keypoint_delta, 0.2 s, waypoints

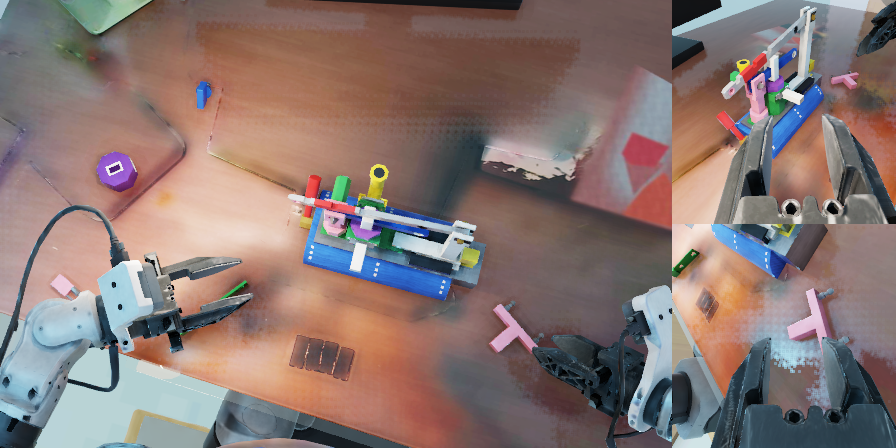R 230 896 73, -68 56 47, 73 59 35, 34. L -97 806 130, 94 15 32, 33 -5 -94, 32. Camera 961, 0 97 23, 100 0 0

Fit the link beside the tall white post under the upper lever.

R501494518495524446494512478 L500501501502499494500500503
